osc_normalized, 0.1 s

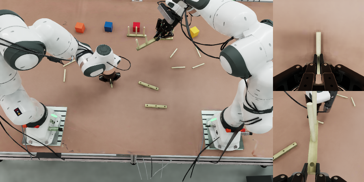R 427 -118 243, -30 54 -78, 87 49 0, 17. L 255 153 14, 0 0 -100, 20 -98 0, 8. Camera -315 0 1169, 40 -1 -91, 2 -100 2

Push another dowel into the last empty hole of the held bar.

[0.000, 0.000, 0.000, 0.000, 0.000, 0.000, 1.00, -0.004, 0.011, 0.021, 0.000, 0.000, 0.000, 1.00]
